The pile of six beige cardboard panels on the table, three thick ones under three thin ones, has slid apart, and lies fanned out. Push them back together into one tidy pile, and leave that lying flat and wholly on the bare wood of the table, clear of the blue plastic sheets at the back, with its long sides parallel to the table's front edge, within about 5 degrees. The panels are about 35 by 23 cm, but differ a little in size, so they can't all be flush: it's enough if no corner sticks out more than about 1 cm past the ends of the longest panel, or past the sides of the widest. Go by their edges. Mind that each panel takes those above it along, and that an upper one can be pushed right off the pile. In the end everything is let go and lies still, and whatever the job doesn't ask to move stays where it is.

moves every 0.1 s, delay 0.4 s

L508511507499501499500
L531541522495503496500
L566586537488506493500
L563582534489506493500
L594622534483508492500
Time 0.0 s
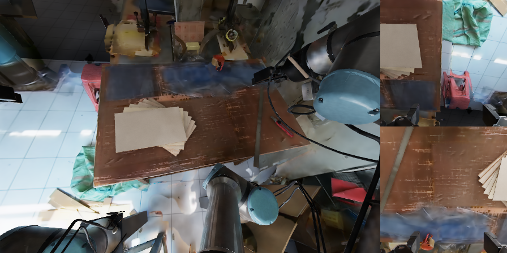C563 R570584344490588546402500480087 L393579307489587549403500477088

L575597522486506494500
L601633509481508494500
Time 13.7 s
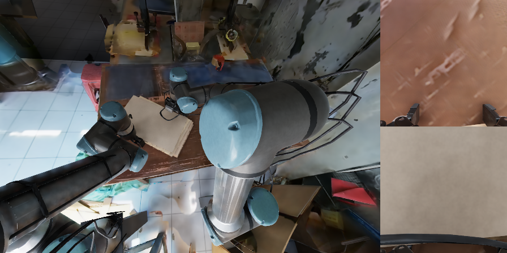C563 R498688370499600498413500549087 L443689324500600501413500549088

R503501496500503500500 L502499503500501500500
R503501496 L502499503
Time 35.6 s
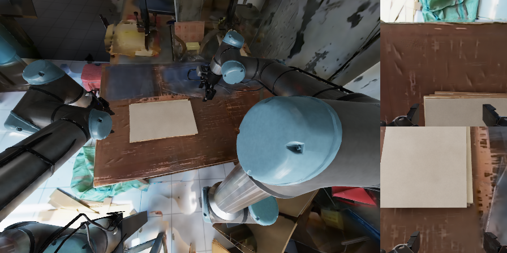C563 R530649383475597495481500598087 L427648329524597505481500598087

R501490507499500503500 L500492490500500497500
R500496504 L500498494
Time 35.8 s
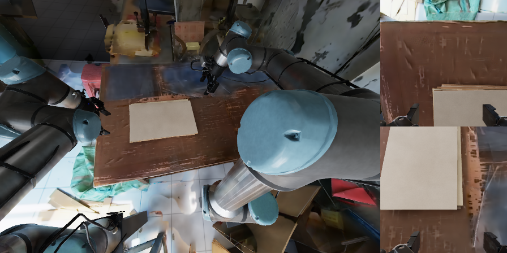C563 R531641389468595494481500598087 L427640324531595507481500598087

R500499502 L500501496
L500502497
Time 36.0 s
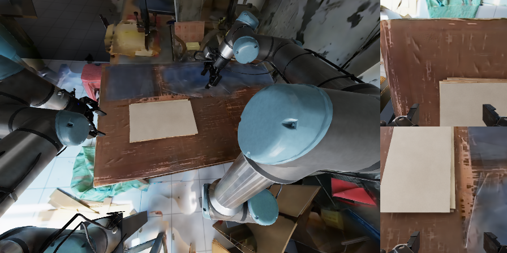C563 R531636391465593493481500598087 L427636321535593508481499598087

L500502498
L500502499
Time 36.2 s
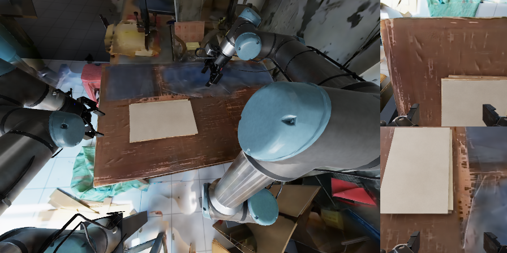C563 R531635392464593493481500598087 L427635320536593508481499598087

hold
hold
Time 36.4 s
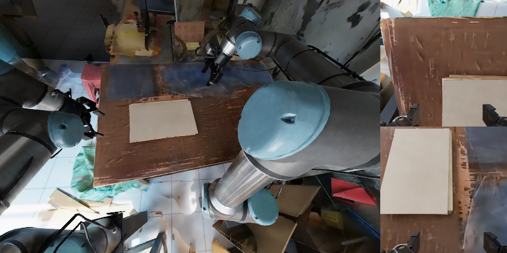C563 R531635392463593493481500598087 L427635320536593508481500598087

hold
hold
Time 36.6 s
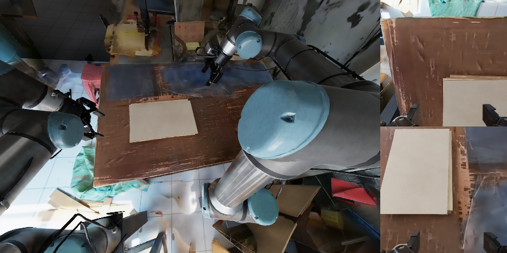C563 R531635393463593493481500598087 L427635319536593507481500598087

hold
hold
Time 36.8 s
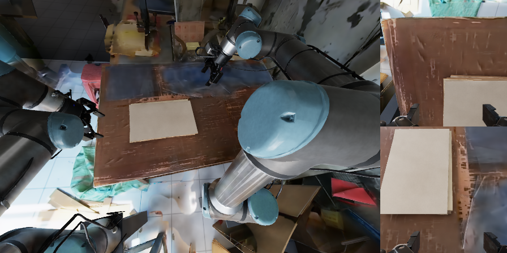C563 R531635393463593493481500598087 L427635319536593507481500598087

hold
hold
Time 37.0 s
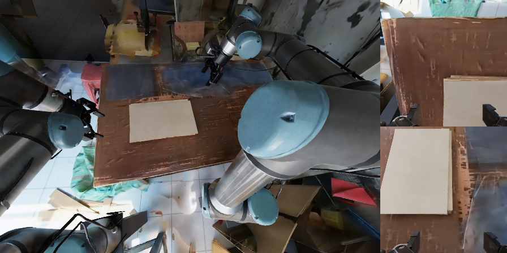C563 R531635393463593493481500598087 L427635319536593507480500598087

hold
hold
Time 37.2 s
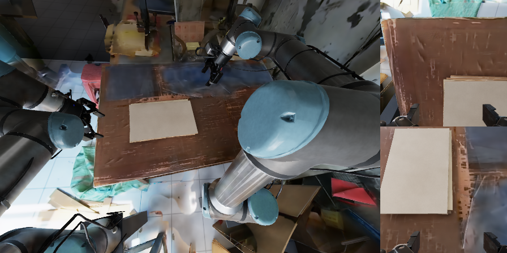C563 R531635393464593493481500598087 L427635319536593507481500598087

hold
hold
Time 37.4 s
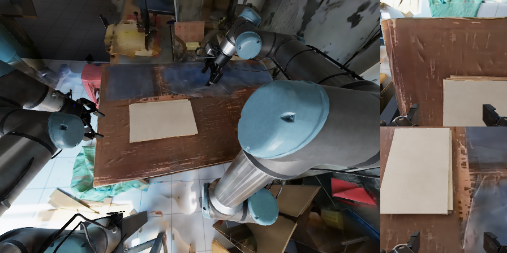C563 R531635392464593493481500598087 L427635319536593507480500598087

hold
hold
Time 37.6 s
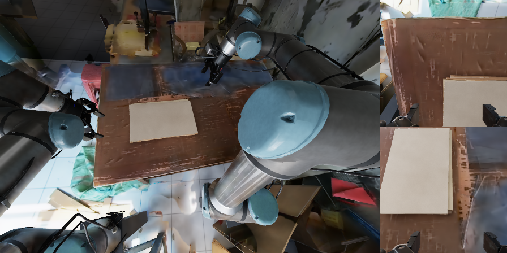C563 R531635392464593493481500598087 L427635319536593507480500598087

done
